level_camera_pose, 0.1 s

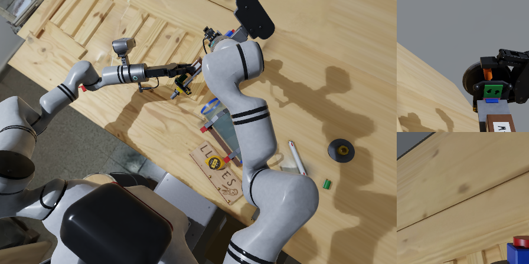R 0 531 377, -9 75 66, 65 55 -53, 63. L -86 571 320, 100 4 7, 7 -73 -68, 30. Camera 763, -10 97 20, 99 10 0
R500633344491575566565555447063 L478643330600504507507427432030

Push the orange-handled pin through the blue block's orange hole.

R500633345491575566565554447064 L478642330600504507507427432000
